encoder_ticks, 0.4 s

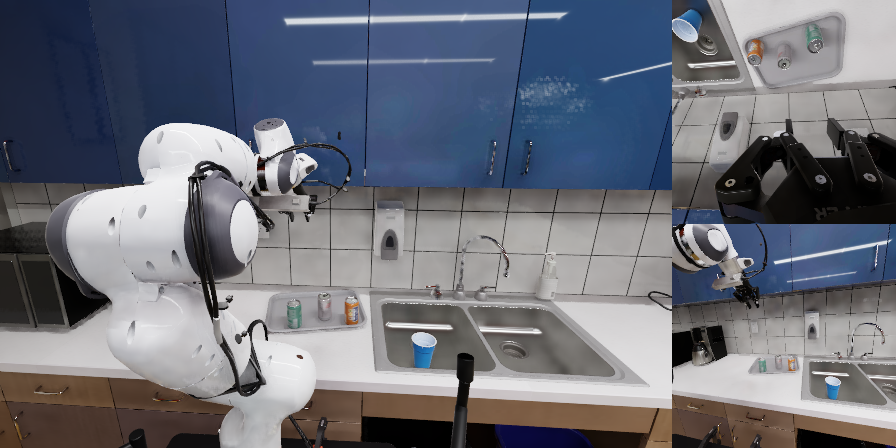R joints -9 -39 6 -138 1 136 0, 489 -24 489, 59 -9 -80, 10 99 -4, 46. Camera -454 -185 736, 96 5 -27, 5 -100 0
1948,1608,2116,477,2054,3597,2043,46

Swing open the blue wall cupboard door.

1969,1633,2198,644,2069,3537,2126,45
